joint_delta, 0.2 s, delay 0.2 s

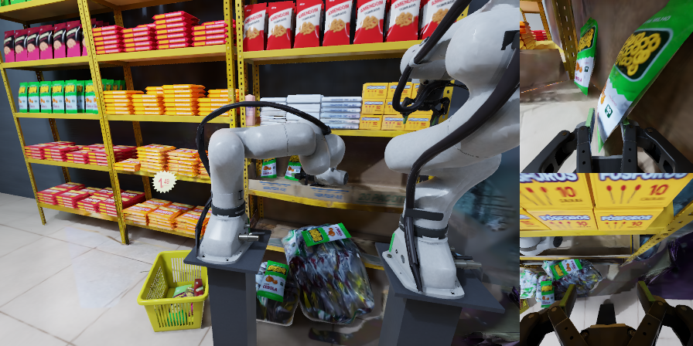R joints -4 -62 -7 -160 -2 125 -4, 348 -365 935, 47 0 -88, -3 -100 -2, 91. L joints -68 85 53 -75 31 124 -125, 725 131 580, 56 81 -15, 82 -57 3, 42. Camera -731 19 1032, 93 22 -29, 23 -97 -1

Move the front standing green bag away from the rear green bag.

L490503511498520543496501
